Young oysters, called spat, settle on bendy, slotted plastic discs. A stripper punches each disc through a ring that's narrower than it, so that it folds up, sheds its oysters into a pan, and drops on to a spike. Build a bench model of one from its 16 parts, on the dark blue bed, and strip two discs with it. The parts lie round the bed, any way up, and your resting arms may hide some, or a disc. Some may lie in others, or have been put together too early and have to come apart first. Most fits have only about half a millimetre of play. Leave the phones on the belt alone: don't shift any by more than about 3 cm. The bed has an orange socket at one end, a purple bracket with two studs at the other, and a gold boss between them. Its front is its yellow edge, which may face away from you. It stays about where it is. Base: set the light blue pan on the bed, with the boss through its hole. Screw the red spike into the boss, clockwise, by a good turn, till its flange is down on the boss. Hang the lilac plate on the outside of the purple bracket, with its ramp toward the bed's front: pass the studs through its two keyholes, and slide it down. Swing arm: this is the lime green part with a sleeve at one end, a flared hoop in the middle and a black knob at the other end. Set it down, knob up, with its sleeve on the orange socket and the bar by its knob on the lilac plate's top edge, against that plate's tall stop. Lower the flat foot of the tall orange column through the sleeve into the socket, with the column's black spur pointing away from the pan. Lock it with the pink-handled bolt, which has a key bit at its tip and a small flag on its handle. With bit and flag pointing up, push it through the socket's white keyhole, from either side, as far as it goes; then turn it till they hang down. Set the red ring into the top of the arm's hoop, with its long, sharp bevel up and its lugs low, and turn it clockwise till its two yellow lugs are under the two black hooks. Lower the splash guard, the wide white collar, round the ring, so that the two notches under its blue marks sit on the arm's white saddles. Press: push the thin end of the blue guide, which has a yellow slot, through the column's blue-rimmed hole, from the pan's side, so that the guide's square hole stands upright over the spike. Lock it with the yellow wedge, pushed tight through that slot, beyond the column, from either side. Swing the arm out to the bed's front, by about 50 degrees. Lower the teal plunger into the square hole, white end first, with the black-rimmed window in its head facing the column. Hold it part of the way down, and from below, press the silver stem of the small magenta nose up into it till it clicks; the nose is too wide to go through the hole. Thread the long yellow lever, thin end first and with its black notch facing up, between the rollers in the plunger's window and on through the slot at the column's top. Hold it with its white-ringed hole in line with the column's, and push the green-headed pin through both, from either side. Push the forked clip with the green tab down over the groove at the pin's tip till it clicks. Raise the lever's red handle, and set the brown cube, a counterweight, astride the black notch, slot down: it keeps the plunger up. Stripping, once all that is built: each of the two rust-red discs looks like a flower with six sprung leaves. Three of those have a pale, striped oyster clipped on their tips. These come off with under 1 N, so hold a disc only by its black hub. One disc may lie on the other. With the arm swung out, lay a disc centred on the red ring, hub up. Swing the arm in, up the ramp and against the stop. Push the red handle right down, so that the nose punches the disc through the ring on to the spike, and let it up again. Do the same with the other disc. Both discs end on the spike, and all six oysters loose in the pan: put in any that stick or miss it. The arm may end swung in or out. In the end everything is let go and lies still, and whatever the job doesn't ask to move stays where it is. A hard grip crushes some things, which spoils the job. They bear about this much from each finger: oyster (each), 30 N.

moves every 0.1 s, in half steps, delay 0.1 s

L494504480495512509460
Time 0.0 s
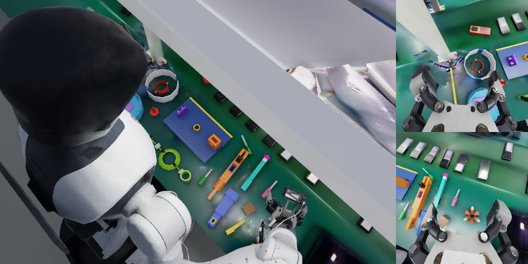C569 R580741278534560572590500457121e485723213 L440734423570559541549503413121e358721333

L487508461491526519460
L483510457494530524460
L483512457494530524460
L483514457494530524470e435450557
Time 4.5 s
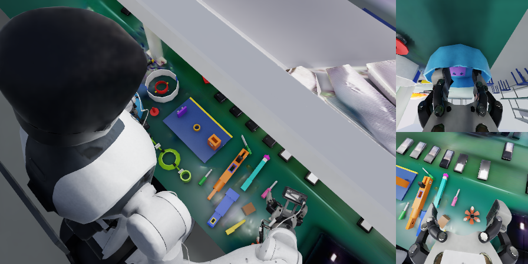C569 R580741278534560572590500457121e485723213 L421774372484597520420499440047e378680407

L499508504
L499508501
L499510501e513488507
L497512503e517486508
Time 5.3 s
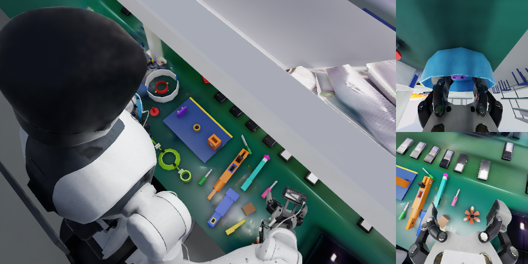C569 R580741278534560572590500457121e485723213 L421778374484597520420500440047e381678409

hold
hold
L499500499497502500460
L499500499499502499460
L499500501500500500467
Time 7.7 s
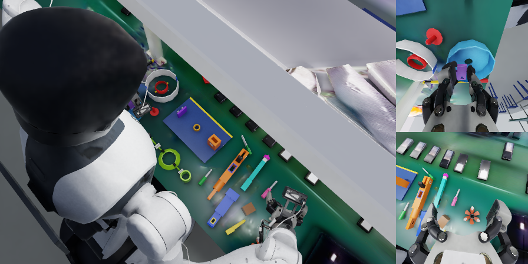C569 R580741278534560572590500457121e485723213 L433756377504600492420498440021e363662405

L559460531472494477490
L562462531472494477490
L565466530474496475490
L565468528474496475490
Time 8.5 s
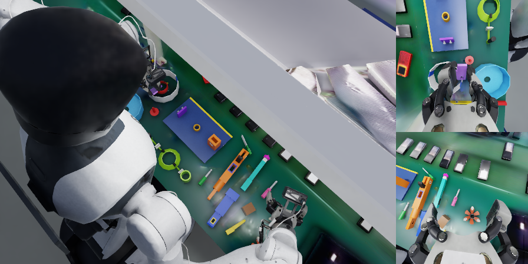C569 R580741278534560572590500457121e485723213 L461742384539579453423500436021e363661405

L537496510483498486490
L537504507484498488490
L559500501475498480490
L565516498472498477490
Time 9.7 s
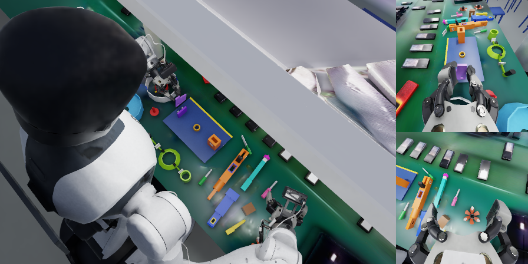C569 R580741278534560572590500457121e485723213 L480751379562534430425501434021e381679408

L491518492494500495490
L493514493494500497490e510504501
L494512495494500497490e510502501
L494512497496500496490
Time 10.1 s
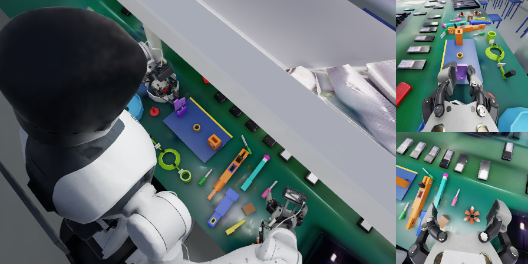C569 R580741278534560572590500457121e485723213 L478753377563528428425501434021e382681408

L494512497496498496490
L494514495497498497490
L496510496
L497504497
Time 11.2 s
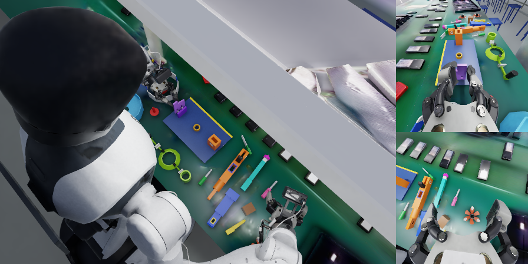C569 R580741278534560572590500457121e485723213 L478756377566525430427500432021e382683407

hold
hold
hold
hold
hold
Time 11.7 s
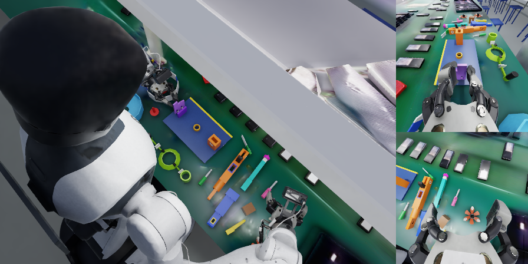C569 R580741278534560572590500457121e485723213 L478756376567525430428500431021e382683407

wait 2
L503500497499500499490
L505500494497500497490
L507500493
L508500491
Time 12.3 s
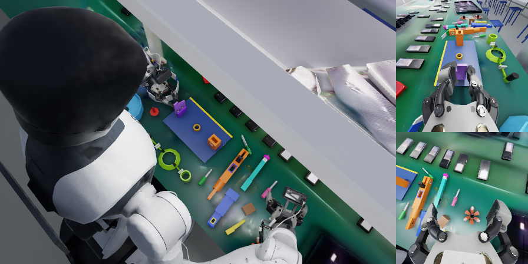C569 R580741278534560572590500457121e485723213 L478756376567524430428500431021e382683407

L505500494
L507500493
L508500491
L507498493
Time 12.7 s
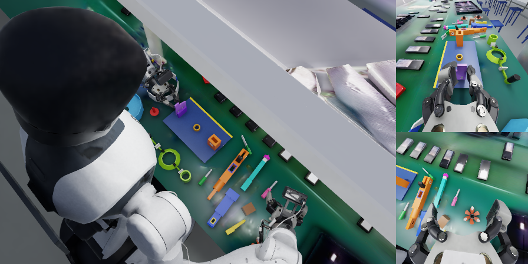C569 R580741278534560572590500457121e485723213 L480756375567524430428500431021e383684407

L503500497
hold
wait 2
L501504499
L501508499
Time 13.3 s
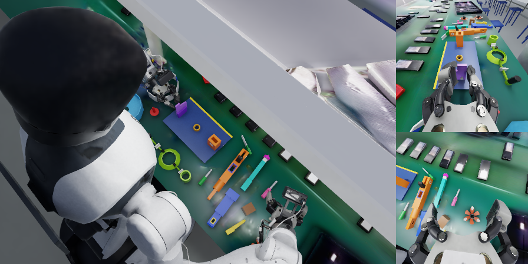C569 R580741278534560572590500457121e485723213 L480756374567524430428500431021e383684407

L500510497
L499512499
L499512499
L497516500
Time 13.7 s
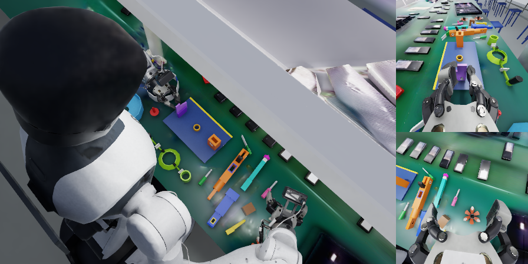C569 R580741278534560572590500457121e485723213 L480756374567522429428500431021e384685407

L497520500
L496520502
L496520502504500504490
L496520502504500504490
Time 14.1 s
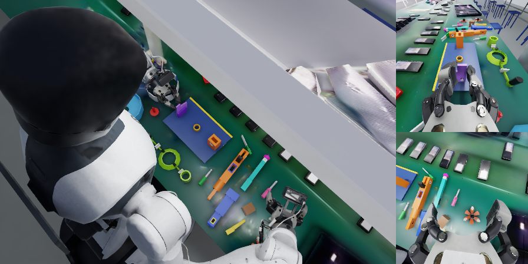C569 R580741278534560572590500457121e485723213 L481756374567521429428500431021e385686407

L494518503504500504490
L494518503504500504490
L496520502506500503490
L496520502504500504490
L494518503504500504490
L494518503506500505490
L496520502506500505490
L496518502504500504490
L494518503
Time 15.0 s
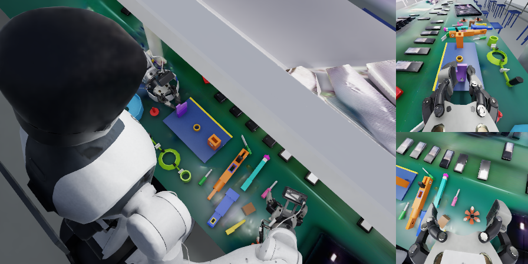C569 R580741278534560572590500457121e485723213 L481756374567521429428500431021e385686407

L494520503504500504490
L496518502504500504490
L496512502503500503490
L494506503501500499490
L494500503500502497490
L496494502497502497490
L499496501
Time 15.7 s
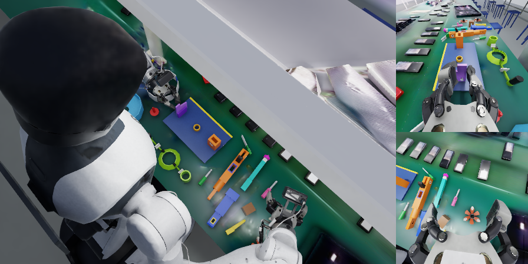C569 R580741278534560572590500457121e485723213 L480756374567519429427501432021e385686407

hold
hold
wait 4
L500504500497498500490
L500508500
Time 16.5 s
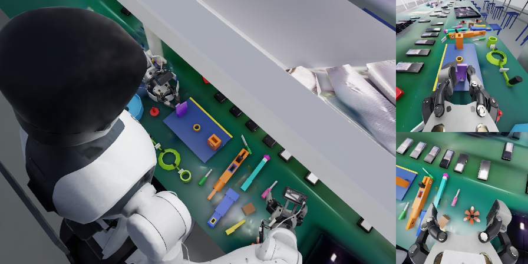C569 R580741278534560572590500457121e485723213 L480756374567518429427500431021e385686406

L499510499
L500510500
L500510500
L500510500
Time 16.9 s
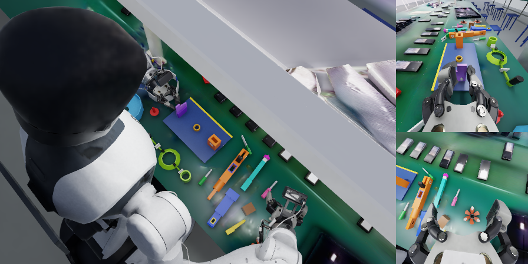C569 R580741278534560572590500457121e485723213 L480758374568518429427499431021e386687406

L500510500
L500508500
L500504500
L500504500
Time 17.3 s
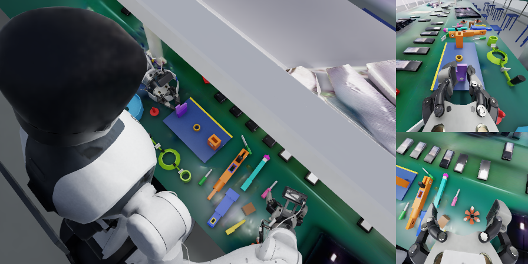C569 R580741278534560572590500457121e485723213 L480759374568518429427499431021e386688406

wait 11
L499504501500498500514
L499504501500498500512
L500502500500498500509
L501496501
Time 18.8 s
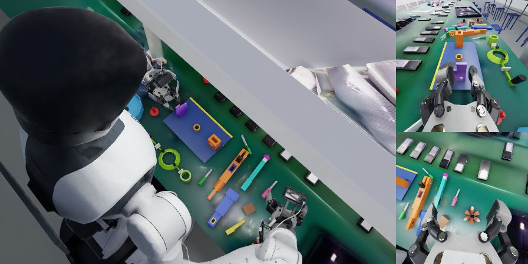C569 R580741278534560572590500457121e485723213 L480760374568518429428500431031e386688406

hold
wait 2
L481494520
L460488542
L443498543509488508500
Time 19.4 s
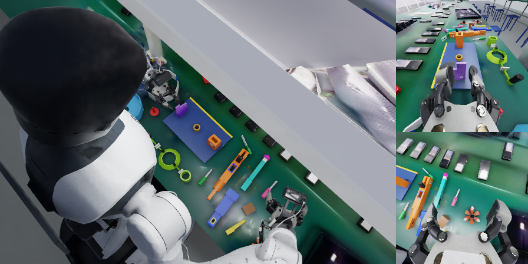C569 R580741278534560572590500457121e485723213 L476758378568517429428500431031e382686406

L439504530515474516500
L433500516513472518500
L434498512512472519500
L435500513512472519500
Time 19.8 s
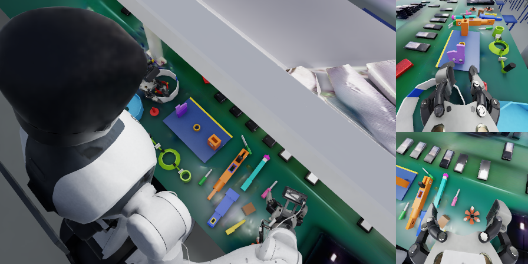C569 R580741278534560572590500457121e485723213 L464759384578534447444500417031e366676404

L434500512511472518500
L434502512509470520500
L434504512509470522500
L434504512506472522500
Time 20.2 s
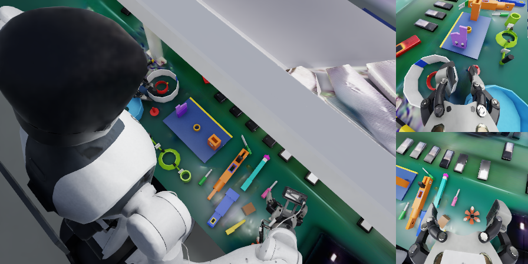C569 R580741278534560572590500457121e485723213 L451760388581549468463501407031e352666398

L434502512505472521500
L435504513505470524500
L435504513505470524500
L435504513502472521500
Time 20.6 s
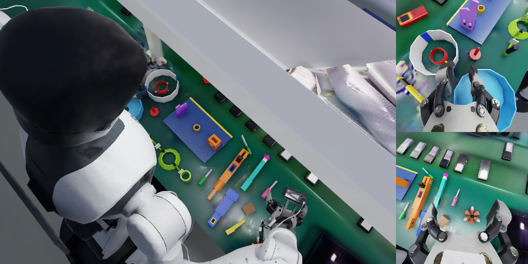C569 R580741278534560572590500457121e485723213 L437761392576563488484501401031e343657391

L433506514501472523500
L434506515499470524500
L435504513499470524500e488458478
L441504513499474521500e494462483
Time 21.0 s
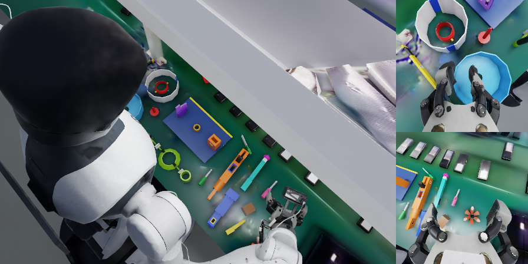C569 R580741278534560572590500457121e485723213 L424762396566575504506500400031e338649385

L449506507496480519500
L459506508498482514500
L479502505500490508500
L482504502499492507500
